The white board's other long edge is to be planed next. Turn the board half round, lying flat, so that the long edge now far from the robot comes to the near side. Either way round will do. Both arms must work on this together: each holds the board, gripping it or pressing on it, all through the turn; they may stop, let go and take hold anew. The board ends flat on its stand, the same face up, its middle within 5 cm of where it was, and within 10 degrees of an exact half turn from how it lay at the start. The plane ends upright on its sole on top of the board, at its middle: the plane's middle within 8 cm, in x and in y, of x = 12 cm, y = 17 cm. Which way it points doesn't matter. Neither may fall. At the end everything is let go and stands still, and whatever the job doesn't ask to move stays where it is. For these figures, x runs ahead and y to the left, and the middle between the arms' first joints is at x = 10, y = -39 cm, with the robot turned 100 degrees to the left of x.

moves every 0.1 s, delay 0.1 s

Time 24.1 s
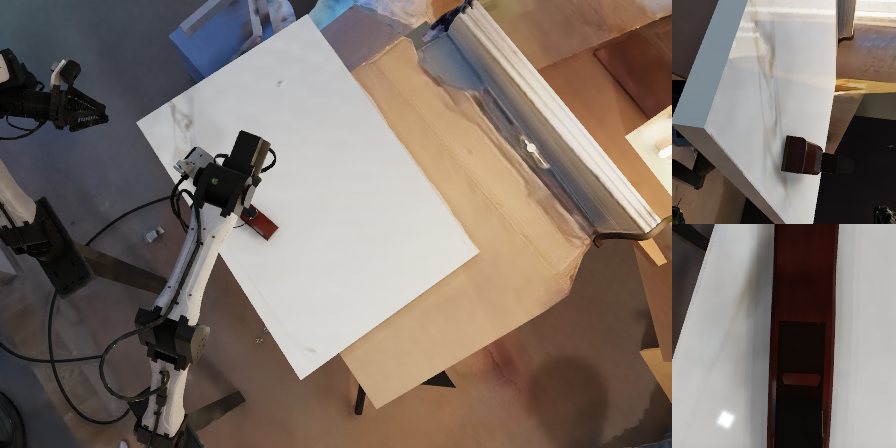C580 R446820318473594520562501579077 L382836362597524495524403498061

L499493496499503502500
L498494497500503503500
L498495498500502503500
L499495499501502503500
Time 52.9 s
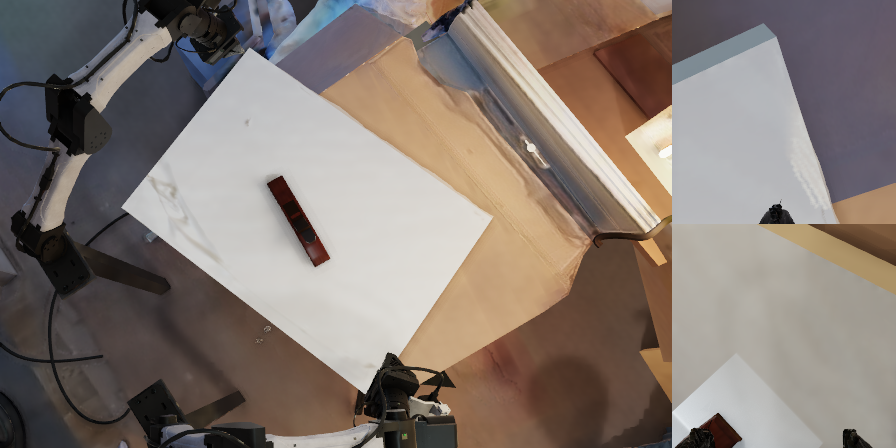C580 R524830239497578563460557428041 L453831396542590509572461557000

R463502487498511515500 L539509527507488489500
R467500490498509512500 L535507524507490490500
R472498492498507510500 L532506521507492491500
R477496493498506507500 L530506519508494492500
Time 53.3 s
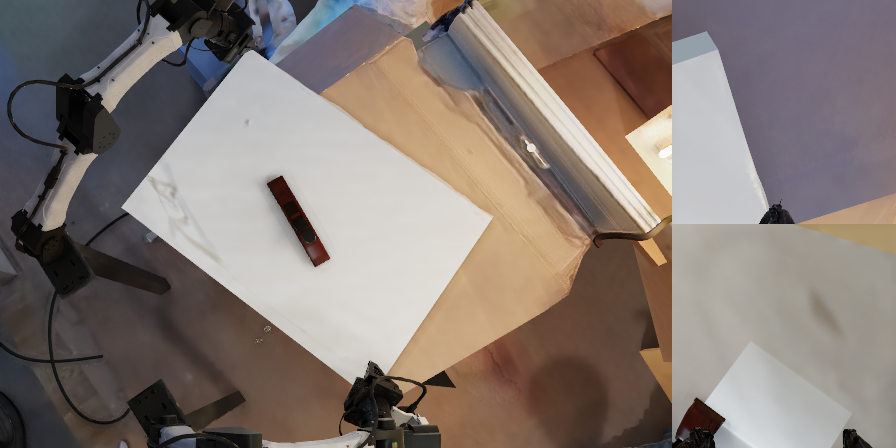C580 R515835235490577563444548432041 L459834401546588514562457565000

R480496494498505505500 L529506518508495493500
R480495494498505505500 L527506517507496493500
R483495494498505504500 L526507516507496493500
R484495493498505503500 L525507515507496493500
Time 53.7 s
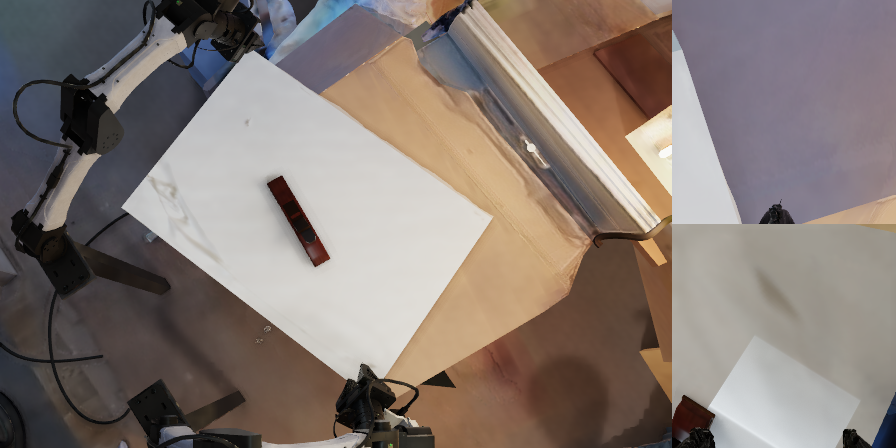C580 R512837235488577563440544434041 L462835402547586517558455568000

R483495493498505503500 L525507515507496493500
R485494494498504503500 L523509513506497495500
R488491496498503502500 L520511511506498496500
R489490497498502501500 L519511510505499497500
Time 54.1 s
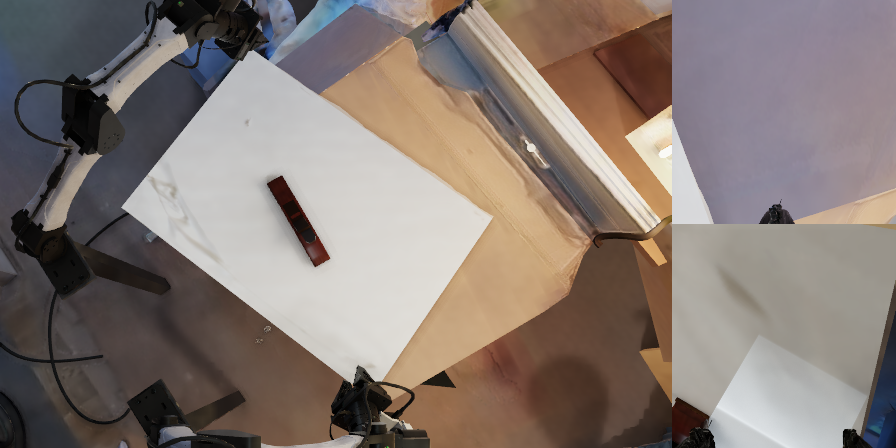C580 R511838234487577563437543435041 L463835404549585519555453569000

R489490497 L519507510506500496500
R489490497 L518507510506500496500
R489491497 L518506509506500496500
R491491497 L516505509506500497500
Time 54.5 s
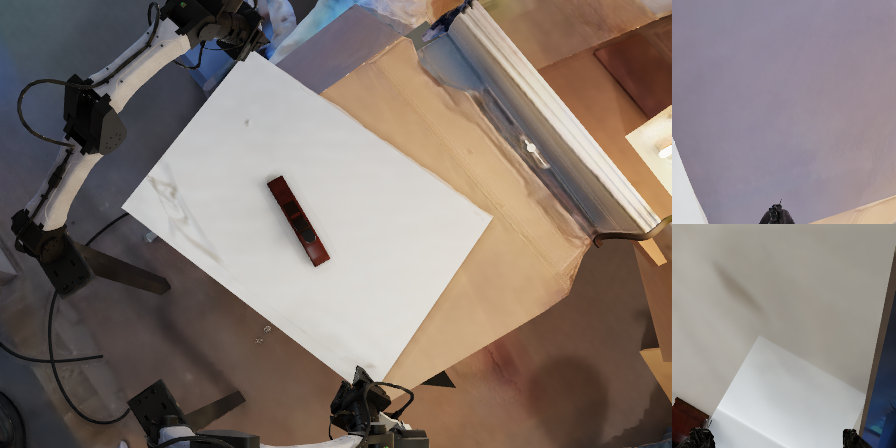C580 R510838234488577562437542435041 L464836404549585520555452569000

R493494498 L513502508505500497500
R495499498 L508496507504500497500
R495502499 L504491507503499497500
R496502499 L502491505502499498500
